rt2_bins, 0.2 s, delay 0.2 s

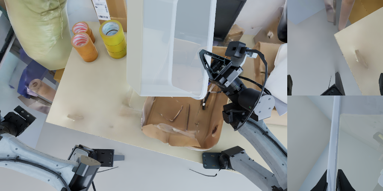R 265 -127 457, 43 69 58, 59 27 -76, 10. L 96 484 292, 31 41 -86, 80 -60 0, 98. Camera 2 -4 852, 35 8 -93, 2 -100 -7

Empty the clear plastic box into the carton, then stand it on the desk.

0 127 147 132 112 118 132 255 128 128 128 128 128 128 0
